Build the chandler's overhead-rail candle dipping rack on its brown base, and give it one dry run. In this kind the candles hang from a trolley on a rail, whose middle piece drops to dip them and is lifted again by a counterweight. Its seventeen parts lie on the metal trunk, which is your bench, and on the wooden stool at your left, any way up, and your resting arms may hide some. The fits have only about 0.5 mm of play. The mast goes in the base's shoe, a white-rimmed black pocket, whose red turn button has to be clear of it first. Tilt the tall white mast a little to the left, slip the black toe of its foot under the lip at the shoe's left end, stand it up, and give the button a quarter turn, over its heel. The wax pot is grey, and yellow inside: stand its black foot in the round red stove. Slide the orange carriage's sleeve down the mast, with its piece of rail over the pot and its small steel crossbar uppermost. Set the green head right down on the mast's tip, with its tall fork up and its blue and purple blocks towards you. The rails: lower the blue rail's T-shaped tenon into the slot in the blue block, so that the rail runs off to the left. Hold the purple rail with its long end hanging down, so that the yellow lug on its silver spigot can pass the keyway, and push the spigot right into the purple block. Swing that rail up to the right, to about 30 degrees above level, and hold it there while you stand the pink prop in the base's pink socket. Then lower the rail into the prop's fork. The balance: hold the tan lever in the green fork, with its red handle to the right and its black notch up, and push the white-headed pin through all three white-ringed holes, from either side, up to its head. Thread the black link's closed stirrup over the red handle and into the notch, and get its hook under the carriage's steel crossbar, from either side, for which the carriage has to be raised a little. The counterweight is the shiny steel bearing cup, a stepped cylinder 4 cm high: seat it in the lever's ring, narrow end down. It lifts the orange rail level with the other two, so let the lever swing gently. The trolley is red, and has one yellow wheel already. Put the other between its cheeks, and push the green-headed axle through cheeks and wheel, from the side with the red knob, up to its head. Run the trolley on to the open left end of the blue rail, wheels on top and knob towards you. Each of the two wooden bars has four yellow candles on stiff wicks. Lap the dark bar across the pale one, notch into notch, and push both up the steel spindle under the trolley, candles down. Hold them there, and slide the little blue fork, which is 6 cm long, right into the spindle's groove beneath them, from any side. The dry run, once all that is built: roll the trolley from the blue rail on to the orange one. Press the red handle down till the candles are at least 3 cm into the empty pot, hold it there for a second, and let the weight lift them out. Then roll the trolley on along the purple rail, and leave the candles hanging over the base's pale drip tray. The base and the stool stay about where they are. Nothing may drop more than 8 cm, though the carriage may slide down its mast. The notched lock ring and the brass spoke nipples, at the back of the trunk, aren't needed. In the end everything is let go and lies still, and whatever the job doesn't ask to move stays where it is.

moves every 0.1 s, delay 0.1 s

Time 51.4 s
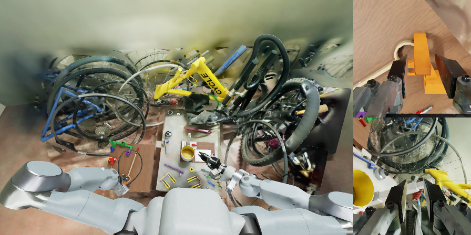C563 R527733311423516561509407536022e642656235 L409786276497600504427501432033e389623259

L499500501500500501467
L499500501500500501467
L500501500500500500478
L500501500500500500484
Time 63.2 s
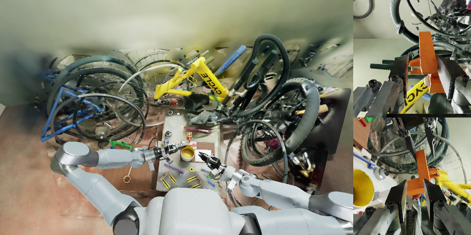C563 R527733311423516561509407536022e642656235 L512731323596500527500600499032e386660287

hold
L500509500
L500518500
L499524500
L499524500
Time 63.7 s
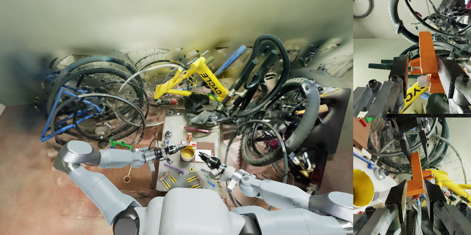C563 R527733311423516561509407536022e642656235 L512735324596500527501600499032e388663289

L499524500
L500523500
L500514500
L500512500500501501500
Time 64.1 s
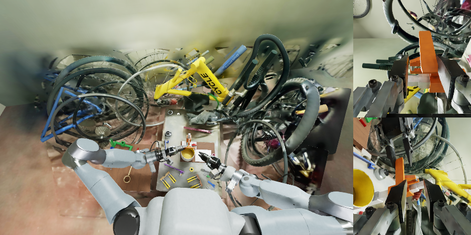C563 R527733311423516561509407536022e642656235 L512744324596500527500600499032e391668293

L500513500
L499514500
L499509499
L500507500
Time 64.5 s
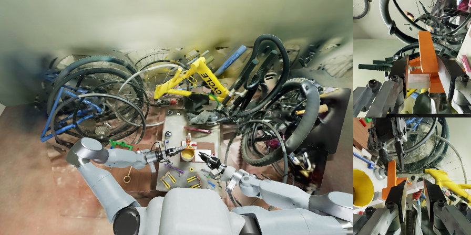C563 R527733311423516561509407536022e642656235 L512749324596501527500600499032e392671295

L500507500
L500508500
L500508500
L500508500
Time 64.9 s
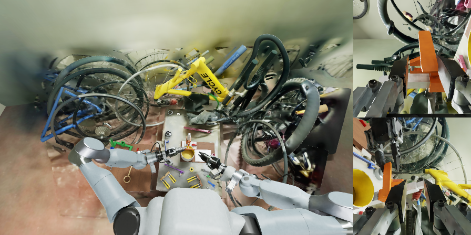C563 R527733311423516561509407536022e642656235 L512752324596501527500600499032e393673296

L500507500
L500504499
hold
hold
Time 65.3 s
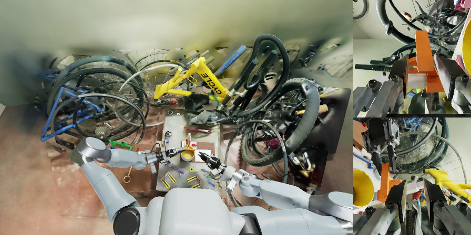C563 R527733311423516561509407536022e642656235 L512754324596501527500600499032e394675297

hold
L489500497
L478499494
L472501496499498501500
L473501496498497502500
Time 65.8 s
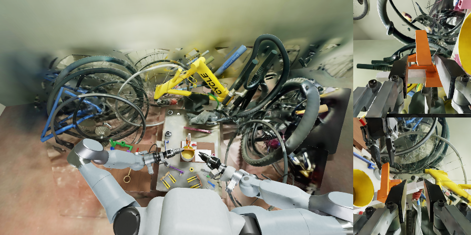C563 R527733311423516561509407536022e642656235 L506754322596501527500600499032e391674294

L473504502495495505500
L474508509491492509500
L474507513489491510500
L474505512488492510500
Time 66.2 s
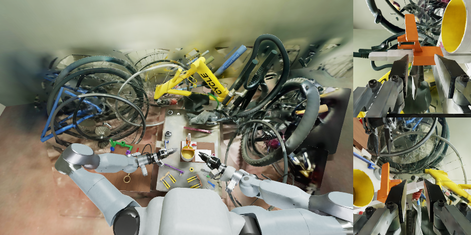C563 R527733311423516561509407536022e642656235 L495757324593513534491599489032e385667286

L474505514487492510500
L474505515487492510500
L473505515487493510500e492475477
L472504515486493510500e495475480
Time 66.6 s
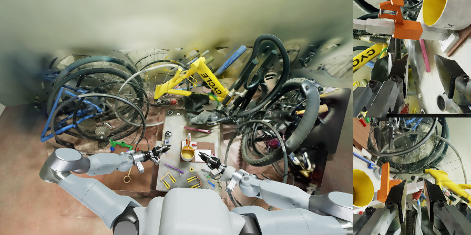C563 R527733311423516561509407536022e642656235 L484761329585534540478592467032e381656278

L471503517486493510500
L470503518487494510500
L481501512493497506500
L480502512493497506500
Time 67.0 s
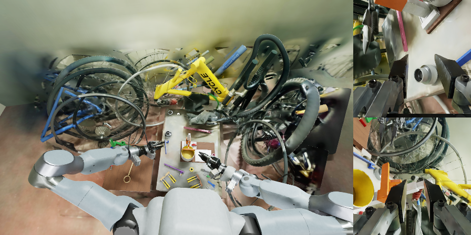C563 R527733311423516561509407536022e642656235 L473763336576553539471580447032e382646274

L472507512487496509500
L479501513492498507500
L478501513493497506500e507488500
L470506511488495508500e509487502
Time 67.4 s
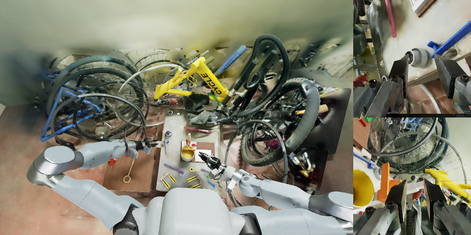C563 R527733311423516561509407536022e642656235 L464765339569565533467569435032e387639275

L476502513492497507500
L475501513493497506500
L469504511490495507500
L471503512492496507500
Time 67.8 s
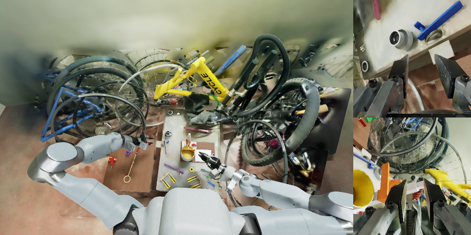C563 R527733311423516561509407536022e642656235 L454767343560575526465555424032e390635277

L471504510492496507505e504497503
L466507508490495508505e502500503
L469505509491495507500
L469505509492496507500
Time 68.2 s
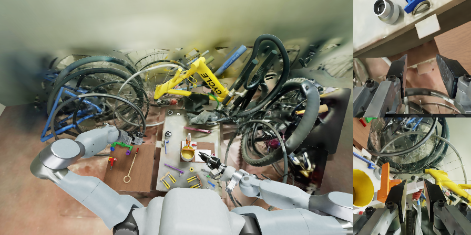C563 R527733311423516561509407536022e642656235 L441770346550584519466540415036e394633279

L465506508491496508500e502504507
L465506506491495508500e498508505
L467505507492495507500
L466506505491496507500
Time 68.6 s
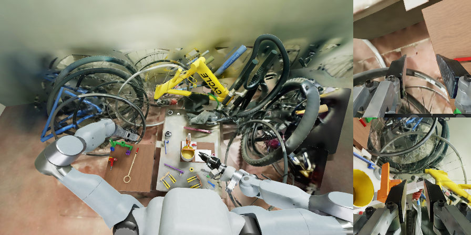C563 R527733311423516561509407536022e642656235 L428772348540591510468524408036e396634283

L466507505491496507500
L465507505490497508500e501514512
L463507503488498509500e501518514
L471505505491497506500
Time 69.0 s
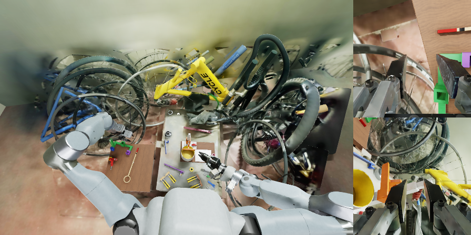C563 R527733311423516561509407536022e642656235 L414775348529596497471506404036e398638288

L471506504491498507500
L472506502490500507500
L475505504492500507500
L483503503495500504500e499515506
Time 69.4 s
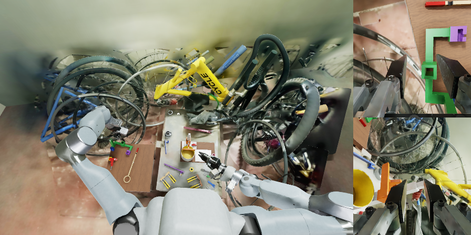C563 R527733311423516561509407536022e642656235 L403777349521596483473489404036e401644295

L487503502495500503500e497515504
L488503501495500503500
L488503501496500503500
L491501502497500503500
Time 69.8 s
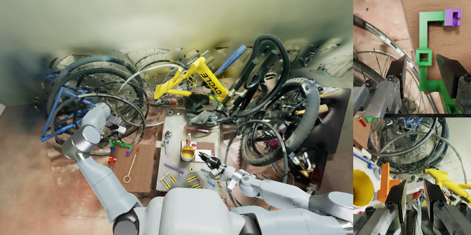C563 R527733311423516561509407536022e642656235 L397779349515596476474481406036e402650298

L491501501497500502500
L493501501497501502500
L492502500497501502500
L493502500496500502500e501512504
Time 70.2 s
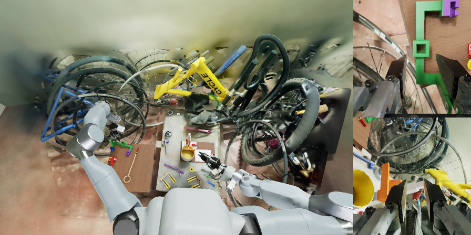C563 R527733311423516561509407536022e642656235 L394779349512595472474475407036e403653300

L494501500497500502500
L498501502
hold
hold
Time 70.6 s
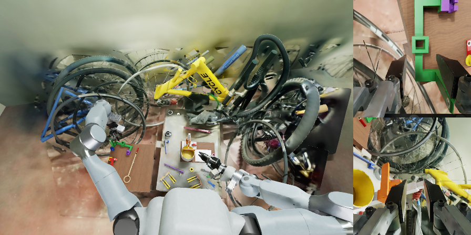C563 R527733311423516561509407536022e642656235 L393780349510594469474472408036e404657302

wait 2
L500510495500500499500
L501520492
L501517491
L501514492
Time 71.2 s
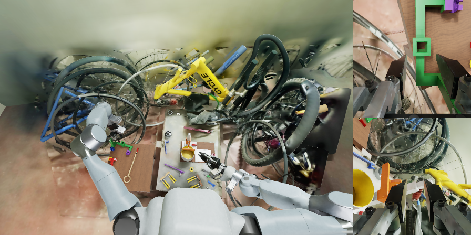C563 R527733311423516561509407536022e642656235 L393784348511594469474473408036e404658302

L500514495
L500515493
L499510494500499500500e493505497
L500508496e493504496
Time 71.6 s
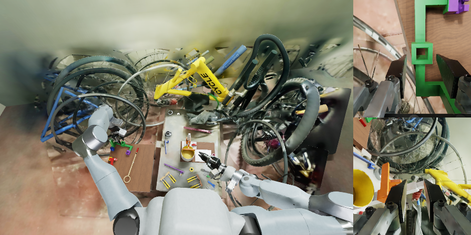C563 R527733311423516561509407536022e642656235 L393789346511594469474472408036e404660302

L502508498
L502508497
L500507497
L501507497
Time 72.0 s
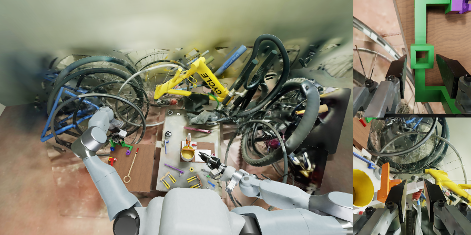C563 R527733311423516561509407536022e642656235 L394792345511594469474473407036e402662302

L500507497
L500504498
hold
L500500500501500499464
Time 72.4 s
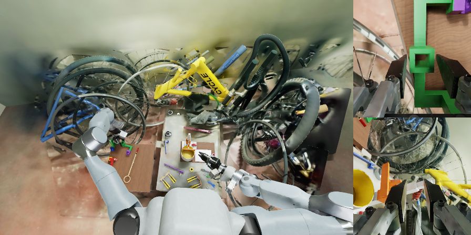C563 R527733311423516561509407536022e642656235 L394794344511594469474473407036e402663302

L500500500501500499464
L500500499500500500476
L500500499500500500476
L500500499500500500476
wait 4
L502484500
L505469500
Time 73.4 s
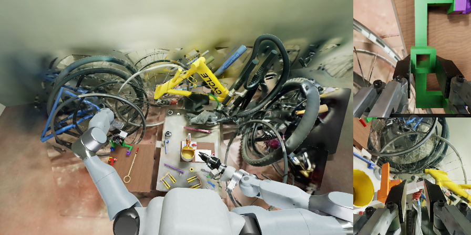C563 R527733311423516561509407536022e642656235 L394794344512594469474473407026e402661301

L518462502502500499490
L531463500504500498490
L542464497504500497490
L546463497503500497490
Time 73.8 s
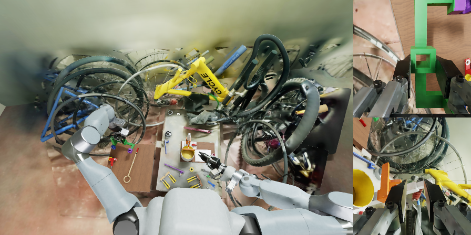C563 R527733311423516561509407536022e642656235 L403780344513595473475476406026e401649297

L548464497503500497490
L549464498503500497490e499473483
L550465497503500497490e499477484
L550465497503499497490
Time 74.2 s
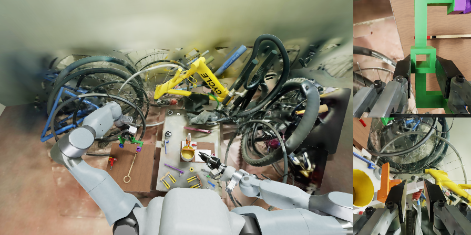C563 R527733311423516561509407536022e642656235 L421766343517596477475481405026e401637290

L549466497503499497490
L549467498503500497490
L550468498502499497490
L550468498502499497490
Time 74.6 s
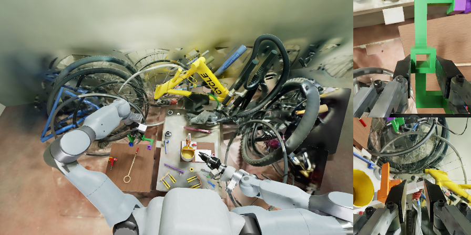C563 R527733311423516561509407536022e642656235 L441753342521596480477485404026e403629286

L543473498
L536478498501501498490
L532481498e504495499
L520487500e501498499
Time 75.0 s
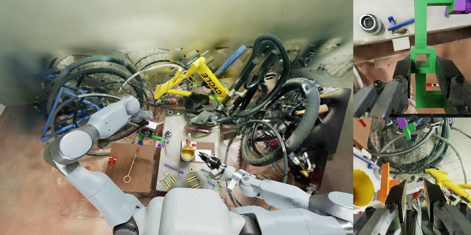C563 R527733311423516561509407536022e642656235 L458743341524595482478487403026e408623284

L523487500501500498490
L528484498500500498490
L533480498501501498490
L521487500
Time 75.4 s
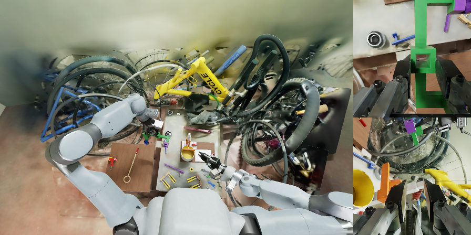C563 R527733311423516561509407536022e642656235 L468737340526595482478488403026e409622285

L522488500501501498490
L529486500
L535483500501501498490
L522488502
